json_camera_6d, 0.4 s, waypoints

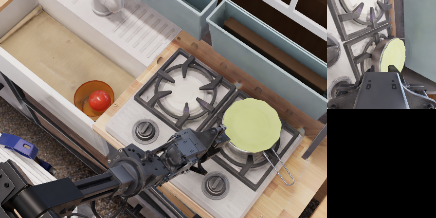R 86 54 820, 61 -18 77, 50 -66 -56, 23. Camera 848, 0 -40 -92
{"arm": {"position": [0.086, 0.054, 0.820], "rotation": [-0.611, -0.728, 0.311, 0.502, -0.661, -0.558], "gripper": 0.023}}

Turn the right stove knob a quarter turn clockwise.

{"arm": {"position": [0.088, 0.067, 0.828], "rotation": [-0.321, -0.936, 0.147, 0.846, -0.353, -0.399], "gripper": 0.024}}
